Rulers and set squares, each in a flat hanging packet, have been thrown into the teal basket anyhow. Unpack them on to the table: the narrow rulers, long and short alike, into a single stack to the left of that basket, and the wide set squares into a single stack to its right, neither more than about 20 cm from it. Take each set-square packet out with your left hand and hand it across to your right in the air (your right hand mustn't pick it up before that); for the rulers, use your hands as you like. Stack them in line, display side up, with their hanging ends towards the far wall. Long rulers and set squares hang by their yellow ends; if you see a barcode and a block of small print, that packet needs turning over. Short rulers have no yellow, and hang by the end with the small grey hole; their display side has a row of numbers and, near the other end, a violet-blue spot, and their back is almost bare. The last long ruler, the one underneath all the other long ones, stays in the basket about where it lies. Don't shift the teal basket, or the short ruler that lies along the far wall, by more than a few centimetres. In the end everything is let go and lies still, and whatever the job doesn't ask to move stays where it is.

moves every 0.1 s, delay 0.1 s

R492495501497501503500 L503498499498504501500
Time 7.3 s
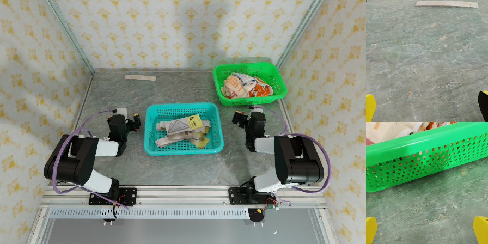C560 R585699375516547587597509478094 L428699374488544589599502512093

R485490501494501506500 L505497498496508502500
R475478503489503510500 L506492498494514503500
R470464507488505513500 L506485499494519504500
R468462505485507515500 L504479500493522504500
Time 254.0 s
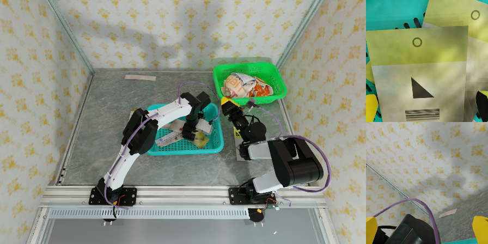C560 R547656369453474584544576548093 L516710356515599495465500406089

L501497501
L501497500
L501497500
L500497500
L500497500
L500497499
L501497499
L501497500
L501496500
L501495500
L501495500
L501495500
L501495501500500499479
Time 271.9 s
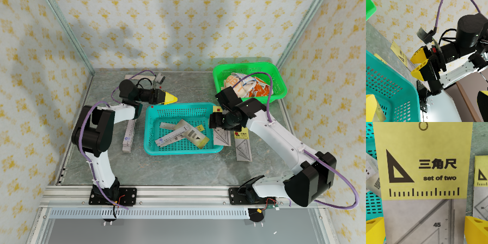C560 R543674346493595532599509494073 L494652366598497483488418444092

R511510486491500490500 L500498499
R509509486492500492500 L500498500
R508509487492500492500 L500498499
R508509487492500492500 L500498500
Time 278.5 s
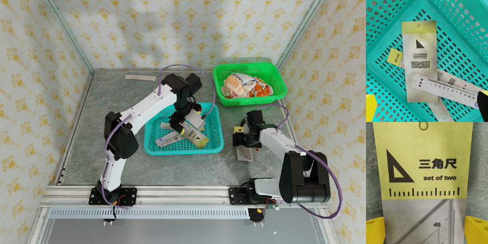C560 R577711340502597523600500494073 L509676348525596490436509423092

R500500499500500500520 L495500501500491500500
R501500500500500500512 L492500501499483501500
R500499500 L490497503500477500500
R500487500 L490490506502473498500
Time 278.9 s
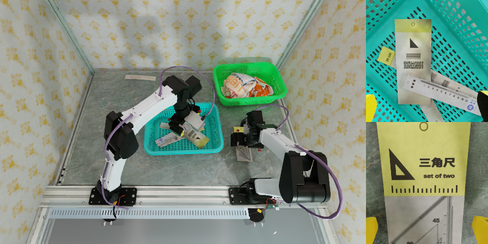C560 R577711340502597523600500494092 L507680347522597488442503419092

R500475500 L489485509504471497500
R500461501 L489485512505472498500
R500449503 L490488513505474498500
R500451500 L490491514505476499500
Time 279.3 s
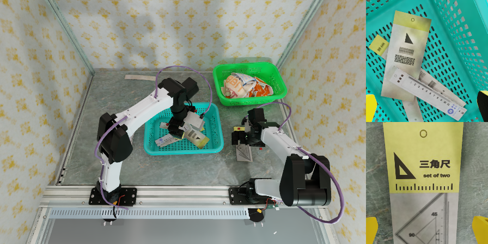C560 R577705341502597524600500494092 L505678345524596490461500408092

R500453494 L489492514505477500500
R500454490496500500500 L488491515506477500500
R500453490497500500500 L487490515506477499500
R500456491 L486490515506476499500
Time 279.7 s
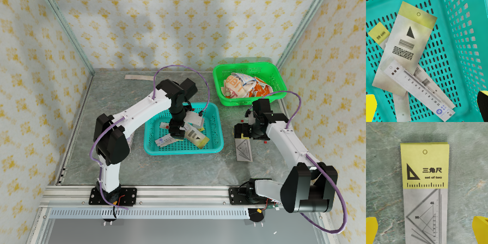C560 R577691343502597525600500494092 L503679344524597492478497402092

R500462490 L486489516506476499500
R500469489497500500500 L487490516507478499500
R500478490497500500500 L490491516507483499500
R500485491 L488491515507480499500
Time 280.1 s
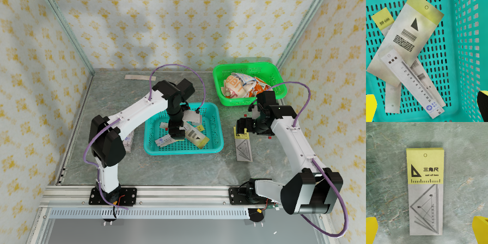C560 R577681343502597526600500494092 L501678345523597495496496400092

R500490493 L486491516506476499500
R499491495 L484490515506472500500
R499490498 L484489517506470500500
R499490499 L487490516507476499500
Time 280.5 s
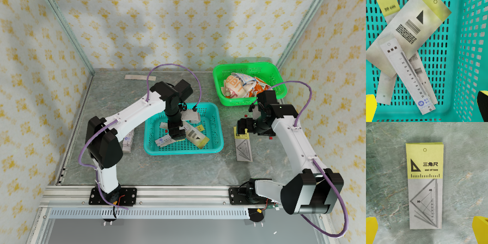C560 R577680341502597523600500494092 L498678345522598498513495401092

R499492499 L486491516506476499500
R499495498 L485491516506476500500
R500498498 L487491516507478500500
L487491515507479500500
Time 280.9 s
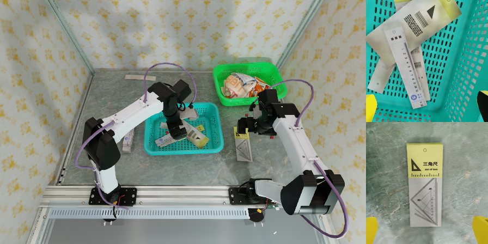C560 R577679341502597523600500494092 L496678345520598501532494405092

L486491514507479499500
L488491515507483499500
L490490515508488499500
L492491515508492499500
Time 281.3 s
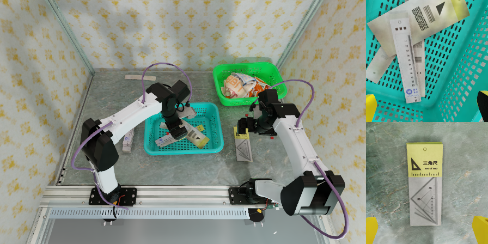C560 R577678341502597523600500494092 L494678345519598503545494411092

L493491515508493499500
L493491515509494499500
L493491515509495499500
L494492512507496499500
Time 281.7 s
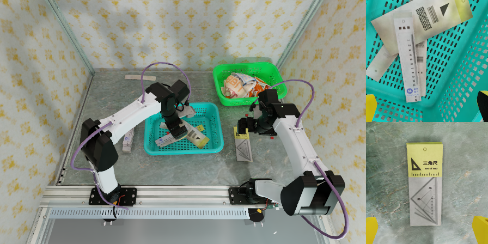C560 R577678341502597523600500494092 L493677346518598505548496412092

L497494509505497499500
L499499505503499499500
L500501502
hold
